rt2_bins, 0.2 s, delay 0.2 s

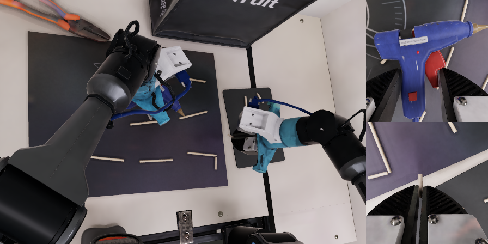R 244 -284 54, 8 12 -99, 92 -38 3, 3. L 334 -44 58, -1 -38 -93, -89 -42 18, 45. Camera 153 195 720, 17 -44 -88, -9 -90 43

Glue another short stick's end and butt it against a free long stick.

0 128 141 130 138 123 102 255 128 128 128 128 128 128 255
